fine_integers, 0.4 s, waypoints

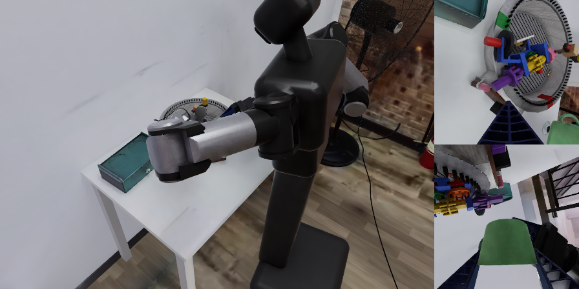R 258 -34 215, 62 68 -39, -67 72 19, 66. L 335 76 182, 37 -54 -76, 3 -81 59, 0. Camera -151 858 1044, 31 -65 -70, -90 -44 1
25800,-3351,21452,-6310,19344,6706,6567,33474,7573,18243,24797,1931,4597,0

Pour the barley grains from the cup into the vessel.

22213,-5121,16452,-7326,20703,5000,2477,33512,7556,18280,24795,1934,4602,0
